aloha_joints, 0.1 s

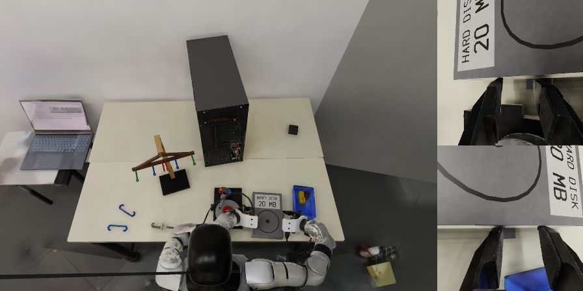R joints -5 -74 19 40 14 -57 42, 244 -293 37, 53 54 -66, 81 -11 57, 31. L joints -57 5 -68 -4 9 57 -22, 263 -147 37, 43 -62 -66, -81 7 -59, 29. Camera -83 -37 1147, 53 2 -85, -1 -100 -3
[-0.990, 0.088, -1.183, -0.072, 0.157, 0.987, -0.387, 0.36, -0.087, -1.285, 0.333, 0.696, 0.251, -0.999, 0.729, 0.39]

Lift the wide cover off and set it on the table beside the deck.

[-0.972, 0.075, -1.200, -0.038, 0.159, 0.925, -0.369, 0.34, -0.116, -1.245, 0.344, 0.752, 0.217, -1.048, 0.732, 0.39]
